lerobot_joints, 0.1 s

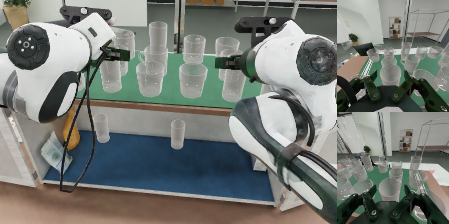R joints -30 -48 59 -128 26 159 16, 496 -155 566, 88 13 -45, 15 -99 -1, 88. L joints 26 -45 -56 -133 -20 163 -18, 514 200 567, 88 -12 -45, -13 -99 1, 87. Camera -177 1 903, 79 3 -61, 6 -100 2
{"right_j1.pos": -30.3, "right_j2.pos": -47.5, "right_j3.pos": 59.4, "right_j4.pos": -128.0, "right_j5.pos": 26.4, "right_j6.pos": 158.7, "right_j7.pos": 15.9, "right_grip.pos": 100, "left_j1.pos": 25.7, "left_j2.pos": -45.2, "left_j3.pos": -55.9, "left_j4.pos": -133.1, "left_j5.pos": -19.7, "left_j6.pos": 163.1, "left_j7.pos": -18.3, "left_grip.pos": 99}

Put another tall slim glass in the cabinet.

{"right_j1.pos": -30.3, "right_j2.pos": -47.5, "right_j3.pos": 59.4, "right_j4.pos": -128.0, "right_j5.pos": 26.4, "right_j6.pos": 158.7, "right_j7.pos": 15.9, "right_grip.pos": 95, "left_j1.pos": 25.5, "left_j2.pos": -45.2, "left_j3.pos": -55.8, "left_j4.pos": -133.1, "left_j5.pos": -19.6, "left_j6.pos": 163.0, "left_j7.pos": -18.1, "left_grip.pos": 95}
